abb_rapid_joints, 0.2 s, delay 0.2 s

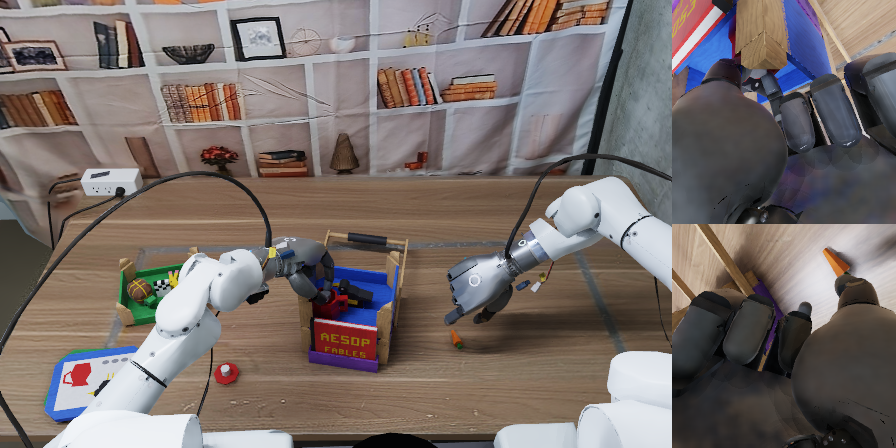R joints -3 -58 -61 -82 -112 65 -51, 479 -215 85, 32 2 -95, -1 -100 -2, 32, tips -61 -143 232, -59 -184 231, -28 -136 138, -7 -141 132, 7 -152 120. L joints 49 39 23 -122 42 7 -40, 498 50 150, -5 -26 -96, 99 -12 -2, 13, tips -59 156 217, -61 178 218, -32 148 126, -15 158 120, 5 162 111. Camera -182 47 963, 73 -2 -68, -4 -100 -1
T_ROB_R: MoveAbsJ [-2.5,-57.5,-60.6,-82.0,-112.0,65.0,-50.9], vmax, fine, tool0;
T_ROB_R: g_MoveTo 31.6;
T_ROB_R: Set_thumb [-61.2,-142.8,231.6];
T_ROB_R: Set_index [-58.9,-183.9,230.8];
T_ROB_R: Set_middle [-28.1,-136.2,137.7];
T_ROB_R: Set_ring [-6.8,-140.8,132.5];
T_ROB_R: Set_little [6.8,-152.2,120.4];
T_ROB_L: MoveAbsJ [48.7,38.8,23.2,-121.6,42.4,7.1,-39.9], vmax, fine, tool0;
T_ROB_L: g_MoveTo 12.5;
T_ROB_L: Set_thumb [-59.4,156.1,217.3];
T_ROB_L: Set_index [-60.8,178.4,218.0];
T_ROB_L: Set_middle [-31.6,148.0,125.6];
T_ROB_L: Set_ring [-15.5,157.6,120.3];
T_ROB_L: Set_little [4.6,161.9,111.2];

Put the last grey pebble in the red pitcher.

T_ROB_R: MoveAbsJ [1.7,-56.8,-69.6,-80.0,-113.0,59.2,-53.7], vmax, fine, tool0;
T_ROB_R: g_MoveTo 33.7;
T_ROB_R: Set_index [-58.8,-183.8,230.7];
T_ROB_R: Set_middle [-28.2,-136.2,137.6];
T_ROB_L: MoveAbsJ [48.7,38.9,23.2,-121.6,42.4,7.1,-39.9], vmax, fine, tool0;
T_ROB_L: g_MoveTo 10.7;
T_ROB_L: Set_middle [-31.6,148.0,125.5];
T_ROB_L: Set_ring [-15.5,157.7,120.2];
